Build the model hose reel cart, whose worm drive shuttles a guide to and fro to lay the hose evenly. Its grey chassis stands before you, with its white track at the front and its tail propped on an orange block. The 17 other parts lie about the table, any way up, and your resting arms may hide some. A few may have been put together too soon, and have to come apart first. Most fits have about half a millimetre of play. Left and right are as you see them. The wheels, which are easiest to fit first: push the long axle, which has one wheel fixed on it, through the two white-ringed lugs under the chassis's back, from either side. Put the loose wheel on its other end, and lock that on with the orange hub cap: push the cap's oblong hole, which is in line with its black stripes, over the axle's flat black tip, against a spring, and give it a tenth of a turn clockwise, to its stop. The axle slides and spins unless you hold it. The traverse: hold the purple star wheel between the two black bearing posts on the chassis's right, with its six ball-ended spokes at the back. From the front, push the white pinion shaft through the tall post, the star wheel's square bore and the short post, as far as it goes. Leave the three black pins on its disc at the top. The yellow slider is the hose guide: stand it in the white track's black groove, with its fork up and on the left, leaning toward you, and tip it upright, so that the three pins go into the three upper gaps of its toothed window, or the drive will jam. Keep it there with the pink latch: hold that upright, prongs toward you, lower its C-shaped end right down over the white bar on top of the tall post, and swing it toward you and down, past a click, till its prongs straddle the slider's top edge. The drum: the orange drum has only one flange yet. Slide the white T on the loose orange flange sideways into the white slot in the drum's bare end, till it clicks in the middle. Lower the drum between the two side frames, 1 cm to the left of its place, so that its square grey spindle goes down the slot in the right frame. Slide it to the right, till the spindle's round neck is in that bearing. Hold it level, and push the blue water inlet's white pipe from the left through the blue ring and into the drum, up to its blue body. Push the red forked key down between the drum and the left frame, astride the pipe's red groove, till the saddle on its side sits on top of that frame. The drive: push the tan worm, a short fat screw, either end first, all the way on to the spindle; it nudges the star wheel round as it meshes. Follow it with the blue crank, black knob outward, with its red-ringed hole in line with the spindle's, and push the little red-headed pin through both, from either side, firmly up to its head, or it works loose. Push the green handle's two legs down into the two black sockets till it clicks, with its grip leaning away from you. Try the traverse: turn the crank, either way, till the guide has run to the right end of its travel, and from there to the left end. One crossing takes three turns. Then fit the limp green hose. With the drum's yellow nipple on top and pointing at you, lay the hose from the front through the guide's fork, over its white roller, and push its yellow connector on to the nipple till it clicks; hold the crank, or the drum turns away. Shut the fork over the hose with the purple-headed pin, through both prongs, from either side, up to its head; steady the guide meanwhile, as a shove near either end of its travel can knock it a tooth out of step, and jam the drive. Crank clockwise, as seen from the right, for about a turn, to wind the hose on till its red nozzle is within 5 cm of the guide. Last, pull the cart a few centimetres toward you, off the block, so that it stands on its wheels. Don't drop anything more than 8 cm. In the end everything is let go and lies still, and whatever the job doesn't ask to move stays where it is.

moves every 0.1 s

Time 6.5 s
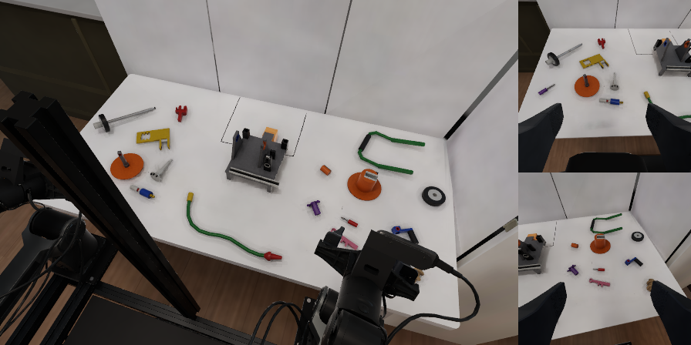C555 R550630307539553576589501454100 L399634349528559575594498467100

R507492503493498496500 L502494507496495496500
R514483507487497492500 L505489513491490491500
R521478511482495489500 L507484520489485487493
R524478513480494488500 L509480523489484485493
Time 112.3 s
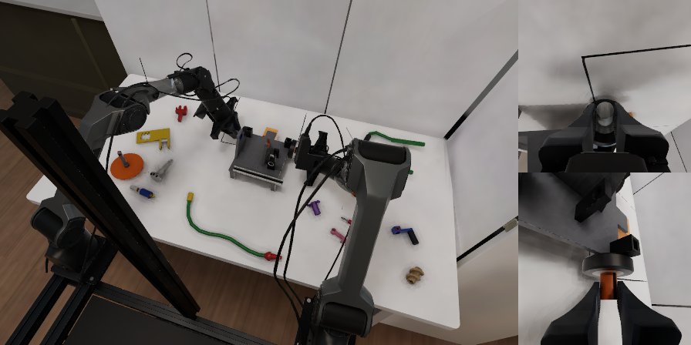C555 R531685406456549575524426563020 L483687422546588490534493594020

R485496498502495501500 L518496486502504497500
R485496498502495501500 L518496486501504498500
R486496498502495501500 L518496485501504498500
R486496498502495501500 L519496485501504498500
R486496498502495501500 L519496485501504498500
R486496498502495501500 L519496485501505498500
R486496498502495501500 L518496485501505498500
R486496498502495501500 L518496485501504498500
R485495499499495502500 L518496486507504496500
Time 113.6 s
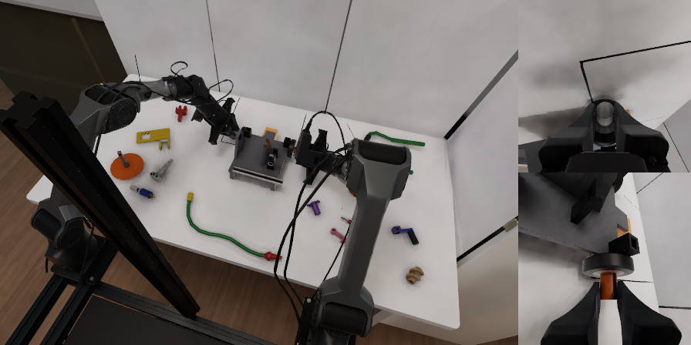C555 R530685406454554571526432568020 L483687422552585504532476592020

R489495498491496504500 L521497487520505491500
R489495498491496505500 L521496487519505492500
R489495497491496505500 L521496487519505492500
R489496497491496505500 L521497487519504492500
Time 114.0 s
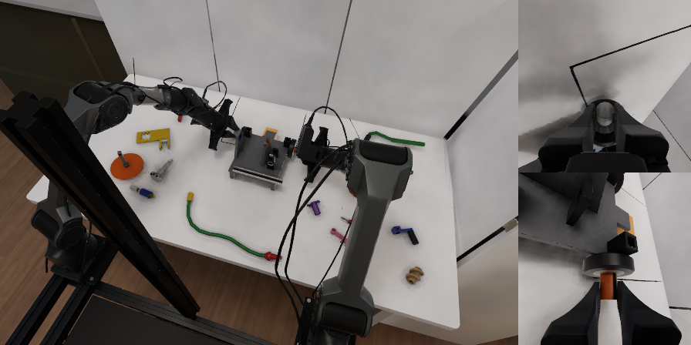C555 R531685406452559564528440575020 L483687423559578522529455584020

R488497496491496505500 L520497486518504493500
R488497496494497504500 L519497485512504495500
R487497496497497504500 L518497484506504497500
R487497496499496503500 L518497483501505498500
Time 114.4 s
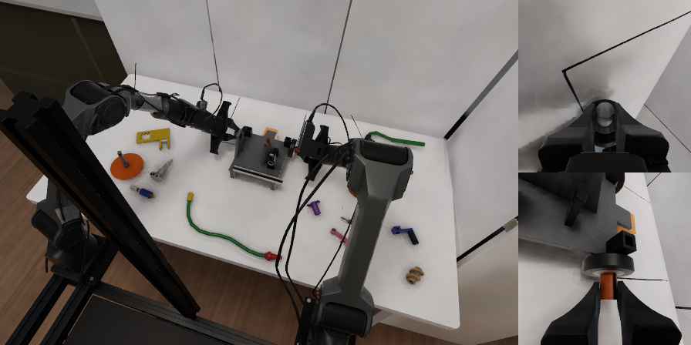C555 R531685407451562561528445579020 L484687424561572533526442577020

R487497496499497504500 L518497483500506499500
R491498496499498503500 L513499486499505500500
R494499496499500503500 L508501489498505501500
R494499496499500503500 L508500489498505501500
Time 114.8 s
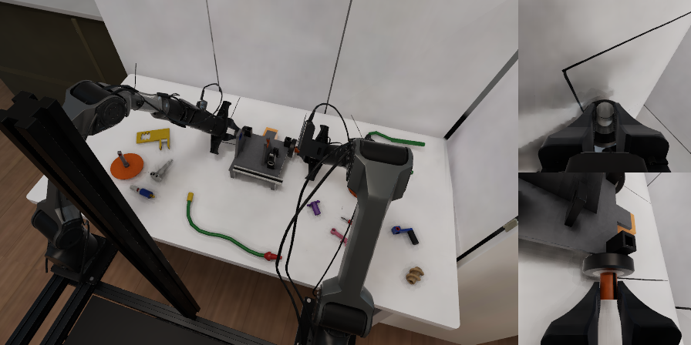C555 R531685407451562561528445579020 L484686424561572533526443578020

R496500495499500503500 L505501492499505501500
R498500495 L503502494500504502500
R500501495498501502500 L501502496500504502500
R501501495 L499503497501504502500
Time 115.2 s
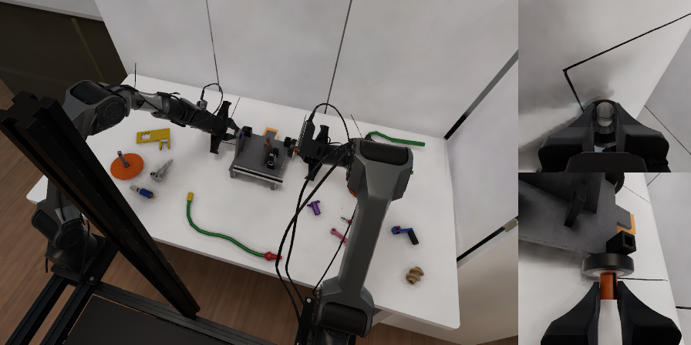C555 R531685407451562561529445579020 L484686424560573532526444578020

R502501496 L499503498501504502500
R504502496 L497503499501504502500
R506502496498502501500 L494504501501503502500
R508502496 L494504502501503503500
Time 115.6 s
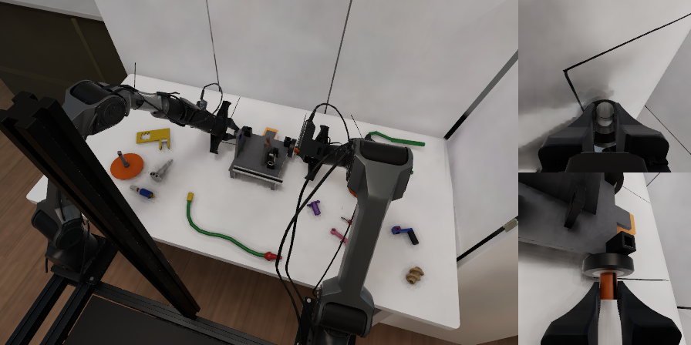C555 R531685406450562561529446579020 L483686424561573532526444578020

R508503496 L494504501501503503500
R508503496 L495504501501503503500
R508503496 L495504501502503503500
R508503496 L495504501502503502500
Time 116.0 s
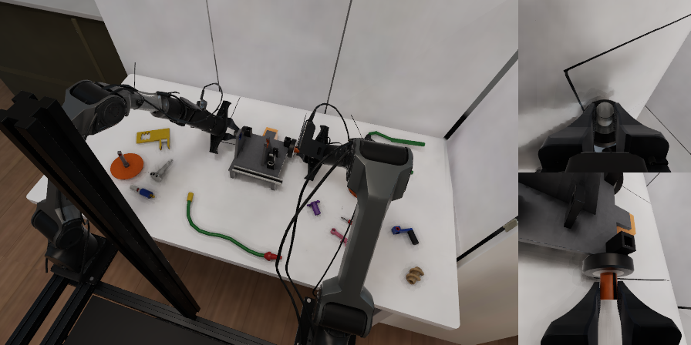C555 R531685406450562561530446579020 L483687424560573531526444579020

R508503496 L495504501502503502500
R506502496 L496504500502503502500
R506502497 L497504500502502502500
R506502498 L497503501
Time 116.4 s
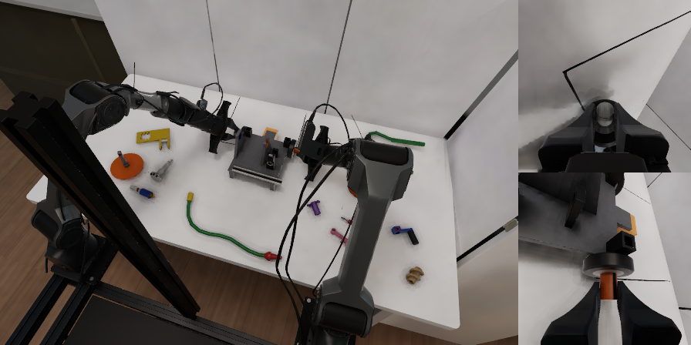C555 R530685406449562560529447579020 L483686424561573531529443577020

R506502499 L497503500
R506502499 L497503500
R506502499 L497503501
R505502499 L497503501
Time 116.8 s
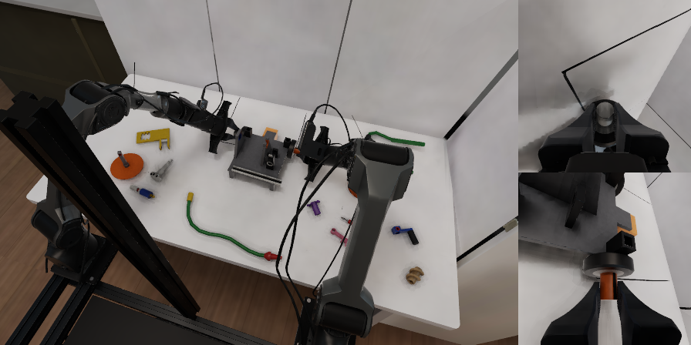C555 R530685406449562560530447580020 L483686424561573531529443577020

R505502500 L497503500
R505502500 L498503500
R505502500 L498503500
R505501500 L498502500
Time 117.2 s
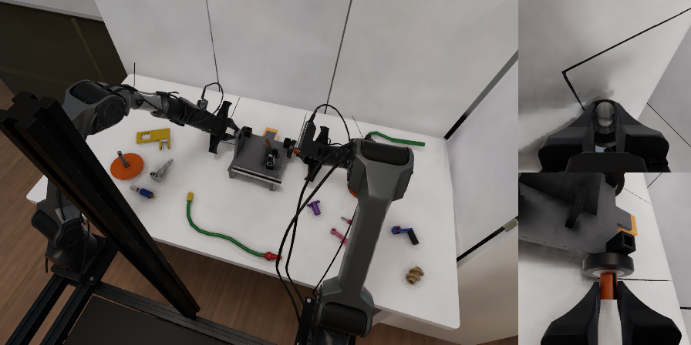C555 R530685405449562560530448580020 L483686424561573531530443576020

R505501500 L498502500
R504501501 L498502500
R504501501 L498502500
R504501501 L498502500
R503501501 L498502500
R503501500 L498502500
R503501500 L498502500
R503500501 L498502500
R503501501 L498501500
R503501500 L498501500
R501500500500501500490 L499501500500500500490
R500500500 L500500500
R500500501500500500514 L500500500500500500514
R500500501500500500508 L500500500500500500508
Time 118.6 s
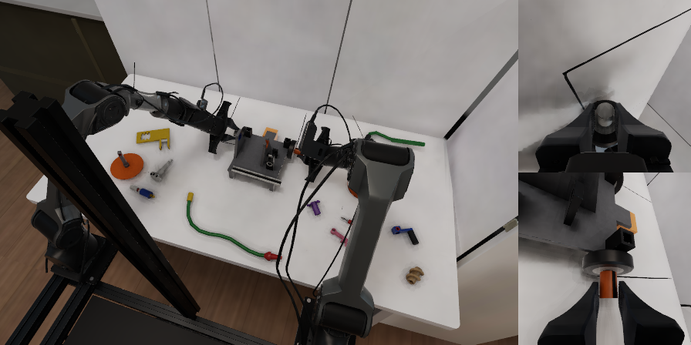C555 R533686405451563561532448579027 L482687424560573531530442576026

R498499501
R488497501502496501500 L506498497
R483496501502495501500 L510497494498501498500
R484496501502495501500 L509497494498501498500
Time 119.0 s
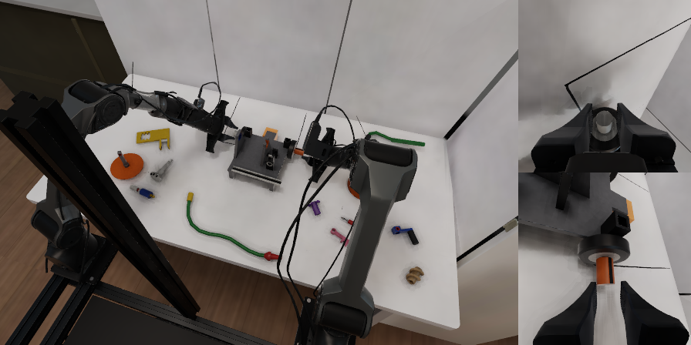C555 R535687405453564561533449579028 L480687426559574533530442576028

R487497501502496501500 L508497495
R496485495502497501500 L508482496
R506473489 L507466497
R509468486501500498500 L502460496501502500500
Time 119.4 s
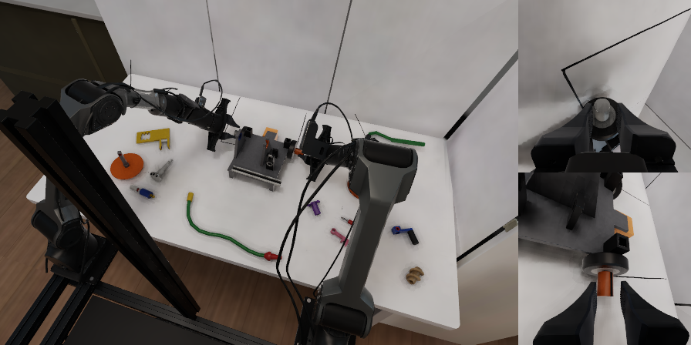C555 R532681404450562560529447579028 L482683424560574531530443577028

R511470486500502497500 L497460496503503502500
R501483489500504490500 L487471493508506506500
R493495491500505484500 L477487486511509511500
R489503489499506479500 L471499480512511515507
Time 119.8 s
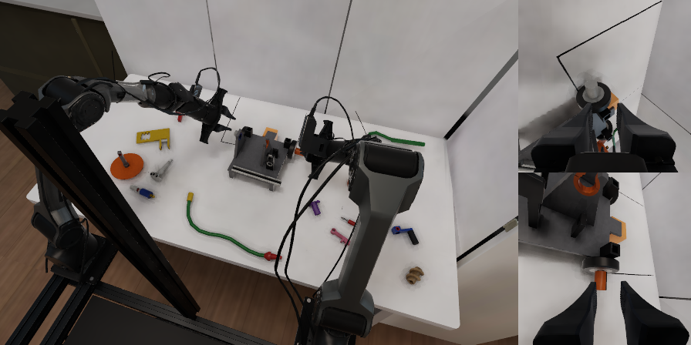C555 R532674400456565562527444578028 L479673422558574533537440571028

R488505487499506477500 L469504479513512516507
R493505481498506476500 L471501482515513515506
R497505477497506476500 L473498484517514514500
R501505471495505476500 L474497485517514513500
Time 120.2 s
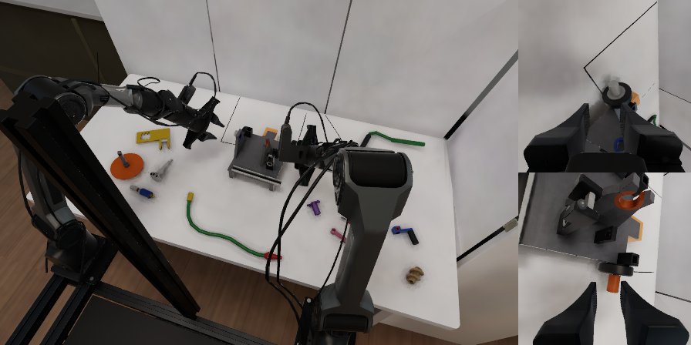C555 R526675393478575562512439578028 L469673413551578536558438553036

R503505467494505476500 L475497485517515512500
R507504461493505476500 L474498485517515513500
R509503458492504476500 L474499484516514513500
R512502456491504477500 L473500485515513513500
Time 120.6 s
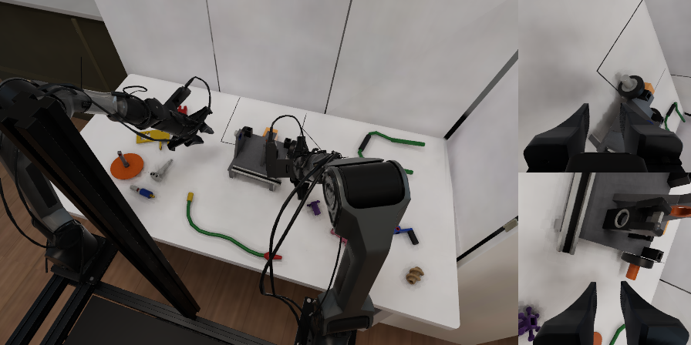C555 R525676381499582557498443582028 L461672407547578541574440530036

R514502454490503478500 L473501484514512514500
R513502465492503484500 L479502489510509510500
R514503465492502484500 L478503489510508511500
R515503462491502483500 L476503487511510513500
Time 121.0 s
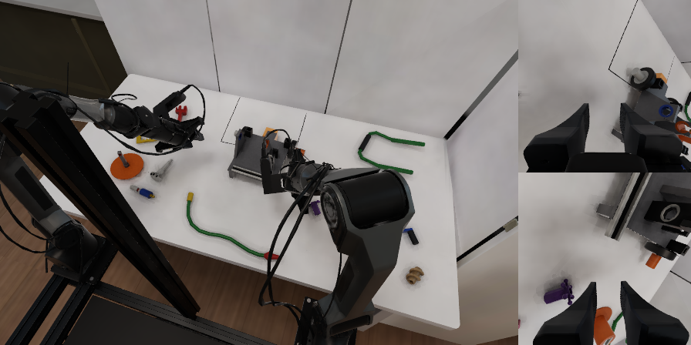C555 R527677371513585551490450586028 L455672403544578544582445516036

R513503468493502486500 L479503489509508511500
R514506468492502483495 L477504487509510513505
R513508467492502481495 L473505485509511515505
R513510469495502477500 L467507481510513518500
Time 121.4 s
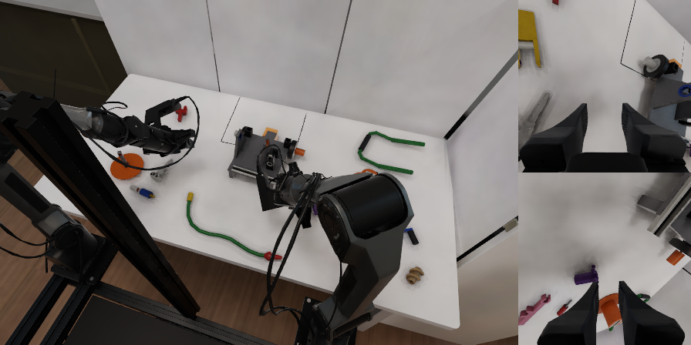C555 R529678359529585543480461590024 L446673397539579547590457498040

R513511473498501475500 L464508480510513520500
R511508482503499475500 L462509480509513521500
R508502490507497476500 L461509480508511521500
R504497497510496479500 L460512480506509521506
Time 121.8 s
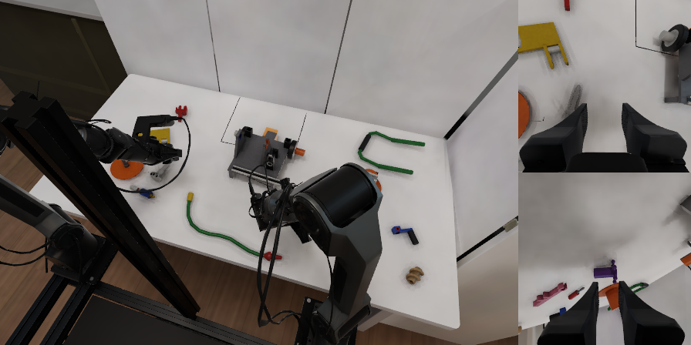C555 R530682353547575546468466589024 L435675390531581550595477479041

R502494501512495482500 L461514481504508519506
R501493503511495486500 L466514483503506515500
R503494503508497490500 L478510489502504510500
R505495502505499494500 L483509490503503507507
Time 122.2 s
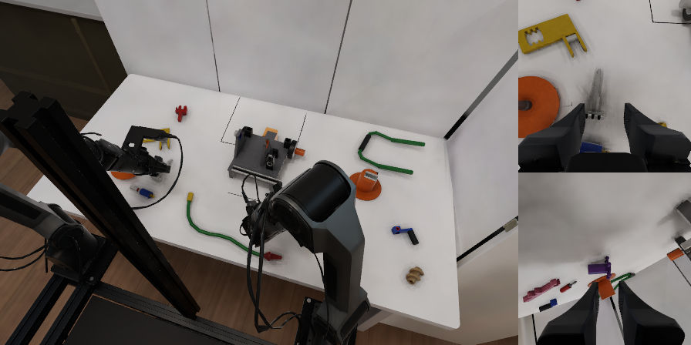C555 R528681353552565555460462583024 L426679384523583551595493470047

R506496501503500495500 L485508490503504505507
R506497501502501496500 L486509489503504504500
R506497501501501496500 L489508490502504503500
R506497501501501496500 L490506493502503503500
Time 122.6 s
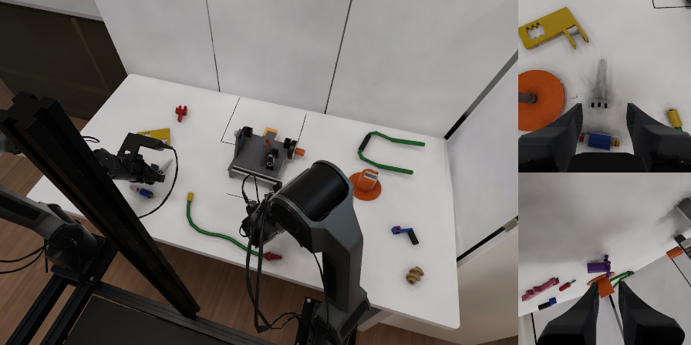C555 R529680353553564556459462583024 L423681381523583551593497463052

R505498501501500497500 L491505494502502503500
R503499501 L491505495502501502500
L490505495502501502500
L491505495502502502500
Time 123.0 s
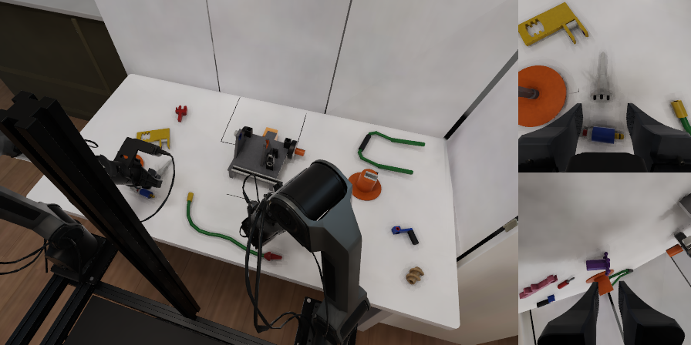C555 R530680353554562556458462582024 L421682378523583552592499460052

L493503497
L494502499
L495501501
L495501501
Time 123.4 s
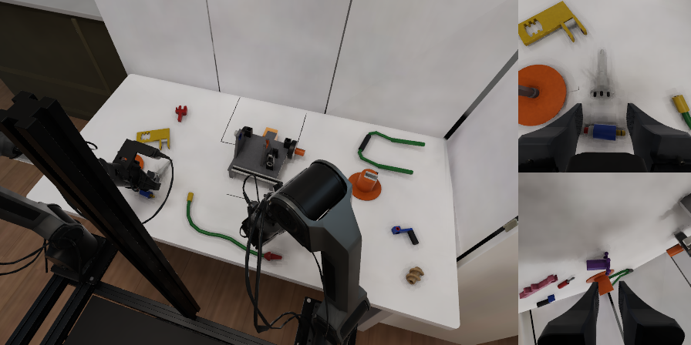C555 R530680353554562556458462582024 L421683378523582552591500458052

L495501501
L495501501
L496501501
L498501501
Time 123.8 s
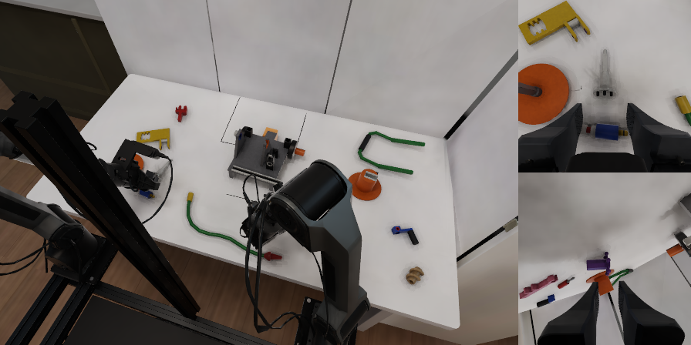C555 R530680353554562556458462582024 L420683378523582552591501460052

hold
hold
hold
hold
L502507503
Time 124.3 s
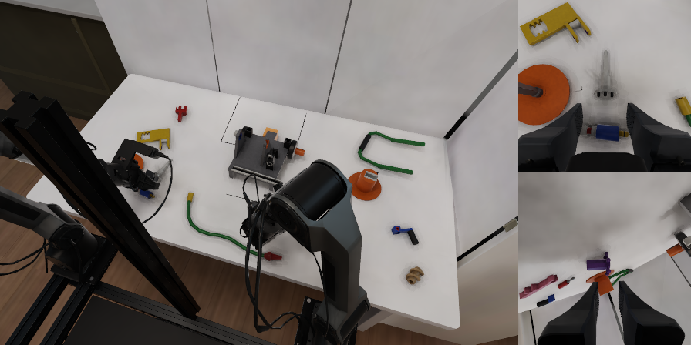C555 R530680353554562556458462582024 L420683378523582553592501460052

L504514507
L506517511
L508517513500501498500
L509515515
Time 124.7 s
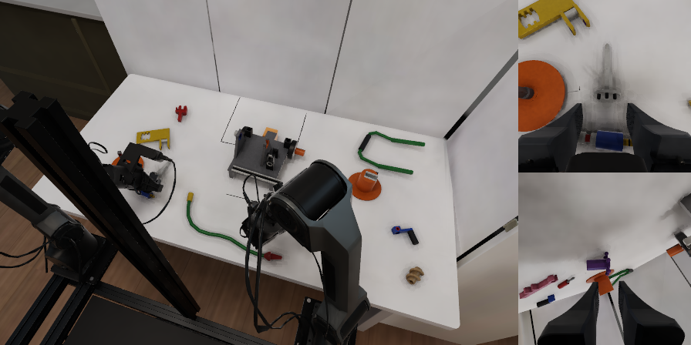C555 R530680353554562556458462582024 L420689380521583551592501460052

L510514517501501497500
L509508514
L506503510
L504499506
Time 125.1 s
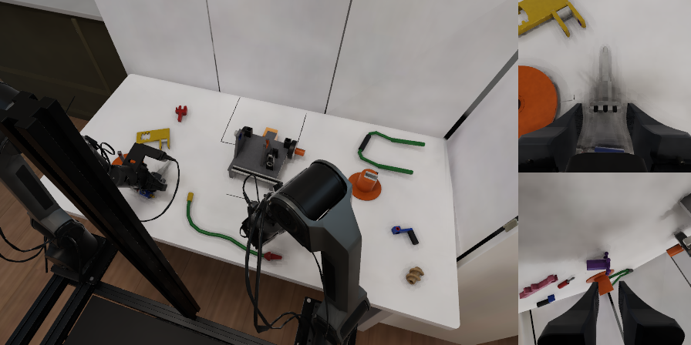C555 R530680353554562556458462582024 L422693383523583551591500459052

L503498505
L503498504501500499460
L503498504501500499460
L502499503501500500463
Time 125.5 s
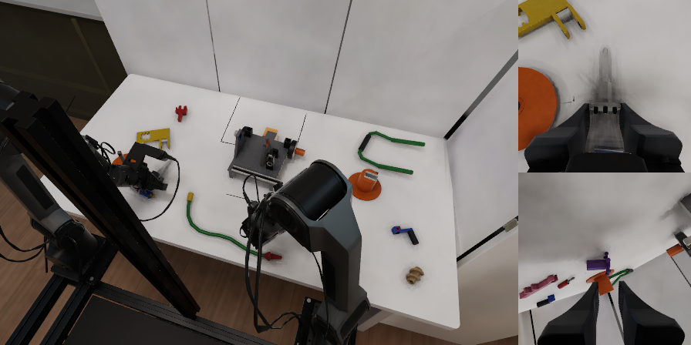C555 R530680353554562556458462582024 L422692383524582551591499459035

L501499503501500500466
L500500502501500500466
L500500501500499500466
L501484500
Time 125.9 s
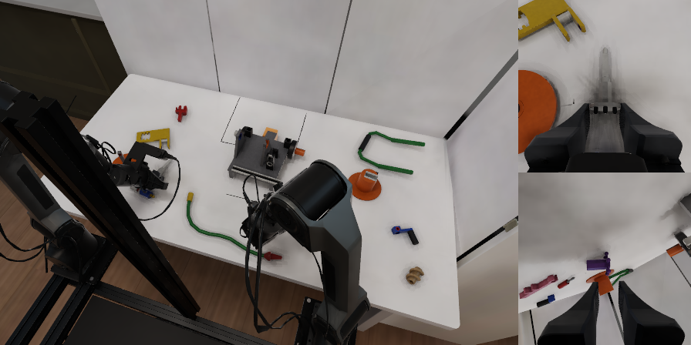C555 R530680353554562556458462582024 L423692384524582552591499460035

L501469500500500500490
L501474498
L501487496
L501497495
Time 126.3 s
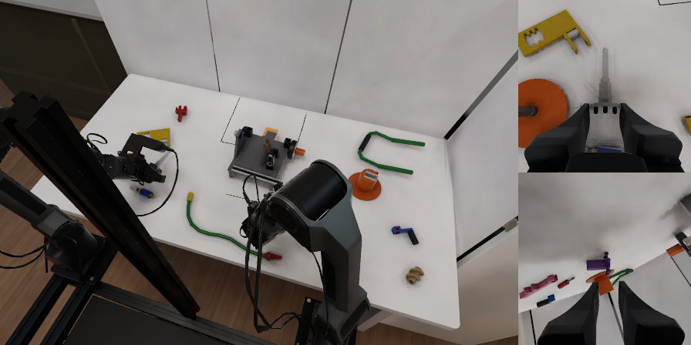C555 R530680353554562556458462582024 L422685385523582553592500460035

L502499496
L502499497
L502499497
L502499498
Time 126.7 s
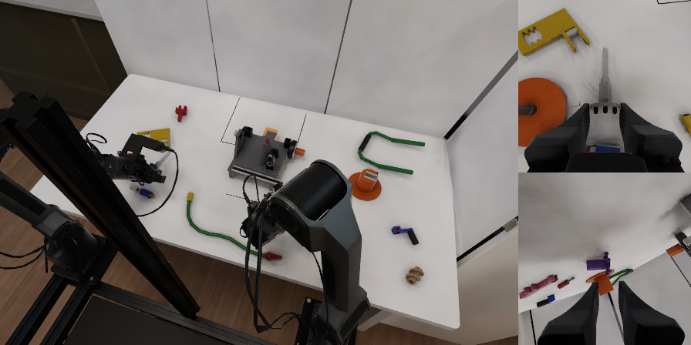C555 R530680353554562556458462582024 L423685384523582552592499460035

L501499498
hold
hold
hold
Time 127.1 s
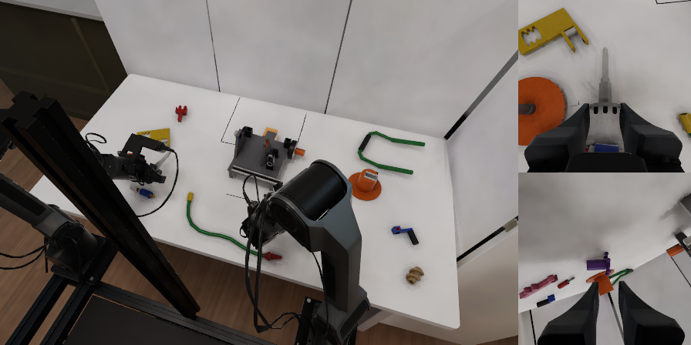C555 R530680353554562556458462582024 L423685384524582552592499460035

hold
R506505506501501498500
R512511513502502496500
R514513517503502495500
R514512519504501496500
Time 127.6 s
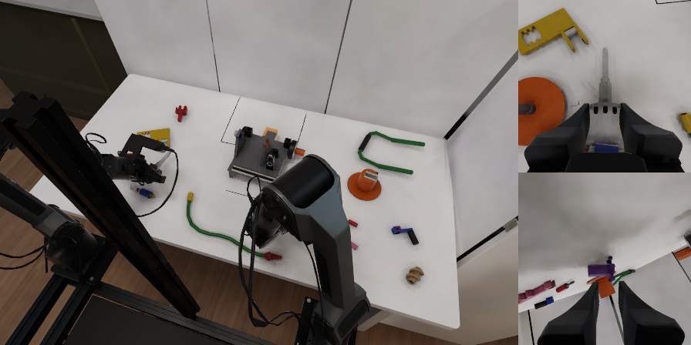C555 R533684356558560556457464583024 L423685384524582552592499460035

R511509518504501498500
R509507516503501499500
R505502511
R503499508
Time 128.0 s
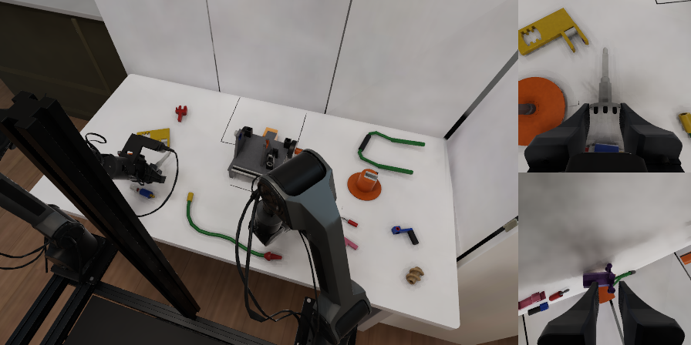C555 R536687359558558557457464582024 L423685384524582552592499460035

R501497505
R501497504
R501497504502501500476
R501497504502501500476
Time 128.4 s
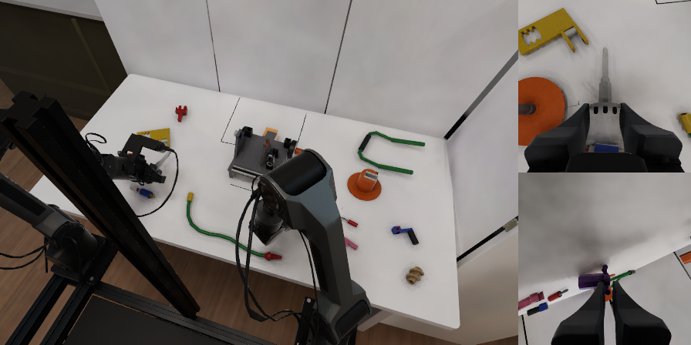C555 R536687360559558557457463582008 L423685384524582552592499460035

R501498503502500500490
R500499502501500500495
R500499501500500500495
R500500500500500500495
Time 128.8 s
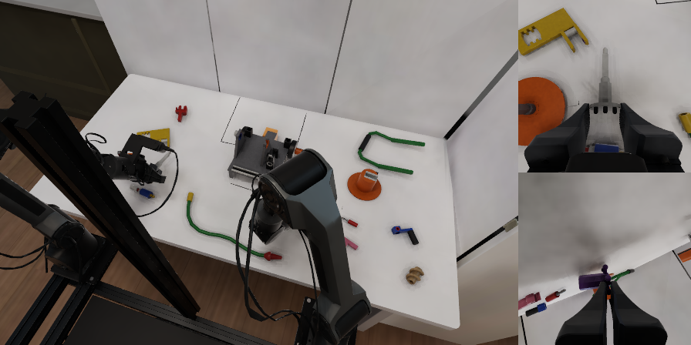C555 R536687360558557558457462582006 L423685384524582552592499460035

R500485500
R499469499
R499473499
R500485498
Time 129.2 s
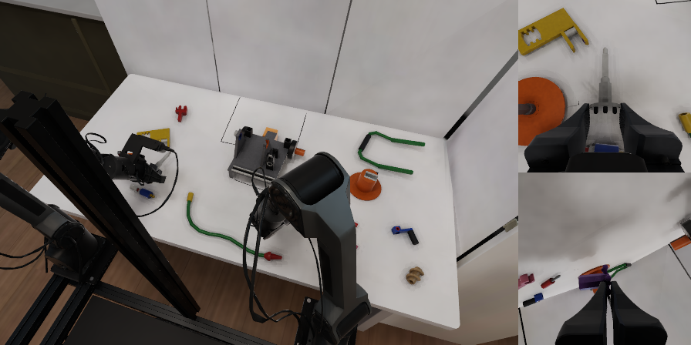C555 R536680361559557558457462582006 L423685384524582552592499460035

R499496498
R498498499
R498498499
R498498499
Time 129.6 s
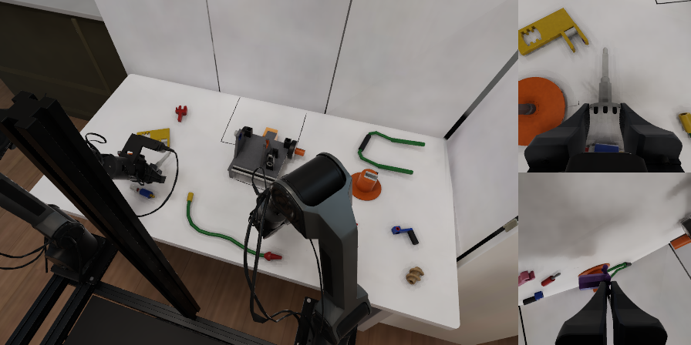C555 R536680360559557557457462582006 L423685384524582552592499460035

R498499499
hold
hold
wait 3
R499491509500505501495 L515500496496503498490
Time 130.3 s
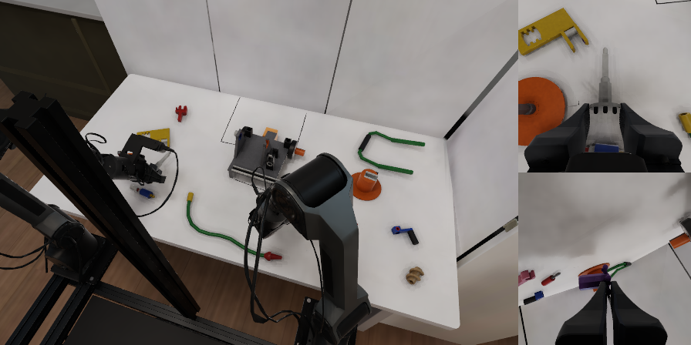C555 R536679360559557557457462582006 L423685384524582552592499460035

R498481518500511502495 L529501491493505496490
R497474525501514502495 L538500488490506494490
R499471524499515504495 L540501484488505494490
R498471521498514506495 L540502481487505496490
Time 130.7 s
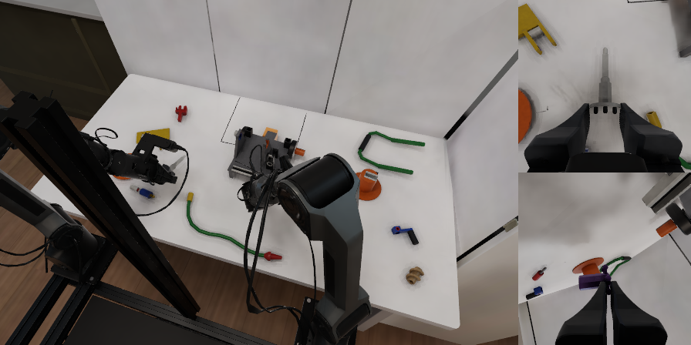C555 R534672367563559551468460586006 L433684381532584544589490455035

R497473518496514507495 L539502479487506498490
R494474516495511509495 L537501477487506498490
R497483510496507506495 L523502484490504499490
R500491504497504503495 L511502491494502501490
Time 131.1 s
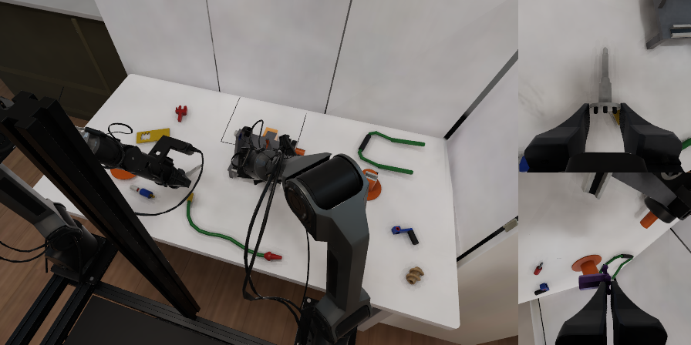C555 R531664373563567540483461591006 L446683374538588530584481450035

R503498501 L503503496498499503490
R499491506498504504495 L513501490496499504490
R494483511497505508495 L524499483494502505490
R490482513496505512495 L533495478494502508490
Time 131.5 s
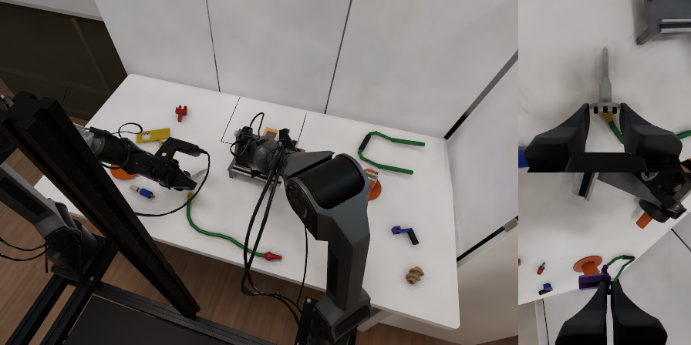C555 R530662375561570537487463592006 L449683371537589525584479450035

R489485511495504514495 L534493477495501509490
R490488510495503514495 L531493479497500509490
R491495508495503514495 L530491481500499508490
R492501507495503514495 L531488483503499507490
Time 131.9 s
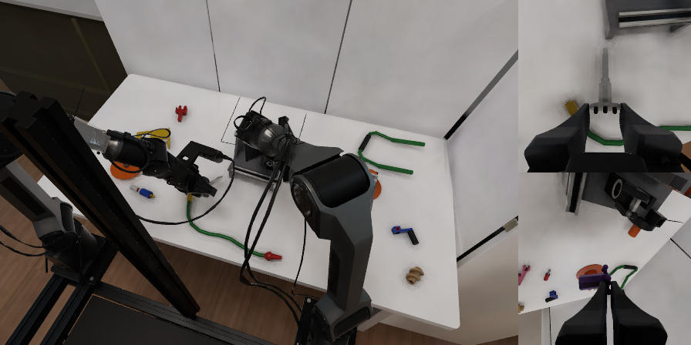C555 R525658378549582530497468595006 L463679362529593521585485449035

R493505507495503514495 L531486486505499506490
R493511507495503515495 L532484488508498504490
R493517508495503515495 L532482489510496502490
R494519509496503515495 L530482490510495501490
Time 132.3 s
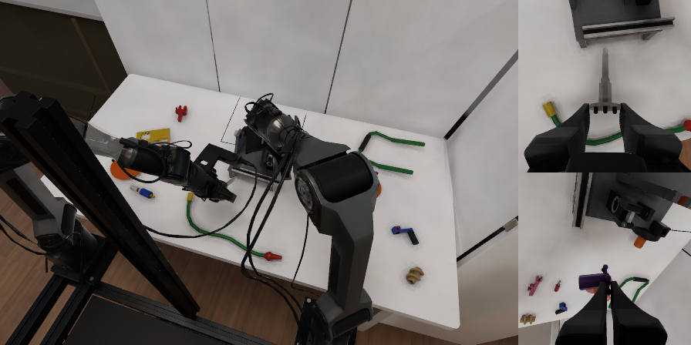C555 R523661379537590521506475596006 L474673357527592529586491449035

R493521512497504517495 L532487497513493500490
R492522514499506520495 L535493503516492499490
R492521517500507521495 L537504511518490498490
R492518520501507520495 L536512517519490497490
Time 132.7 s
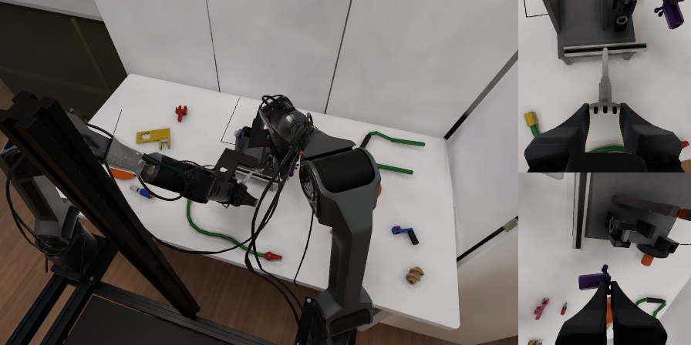C555 R521667381519597516518481596006 L487671357526585545589497455035

R494513518502506515495 L527513516515492498490
R496509518503505513495 L524513514514494497490
R498507517504505512495 L523511512512495496490
R499506517504505511495 L523510510511496495490
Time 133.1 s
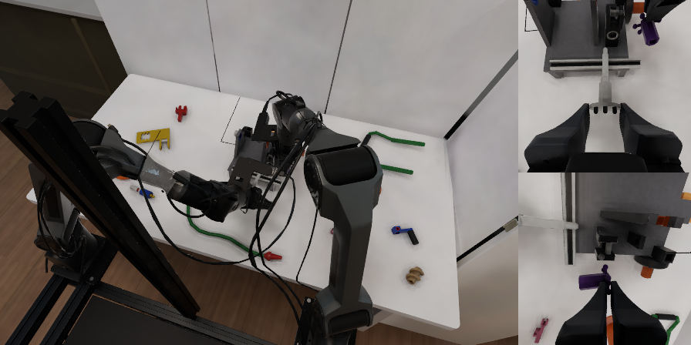C555 R520670384508598516525483595006 L494676360525579557592500460035

R499505516503505510495 L519508509510497496490
R500505514503504507495 L515505508509498497490
R501504515504504507495 L509502506506499498490
R502503516504504507495 L504500505504499499490
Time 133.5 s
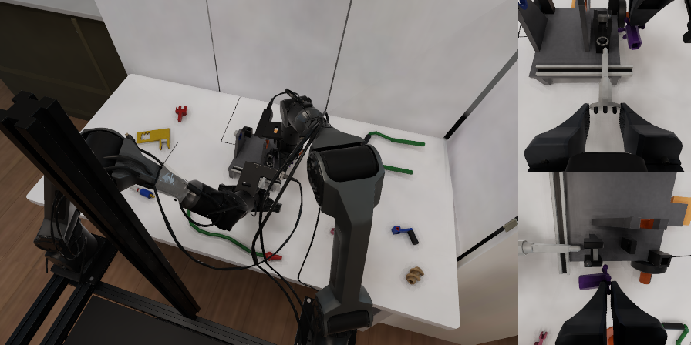C555 R519671387499598517531484594006 L499679362527573563592499462035

R503503517504505507495 L501500504
R503503516504505507495 L501500504
R503503516504505507495 L501500504
R503502516505504507495 L501500503
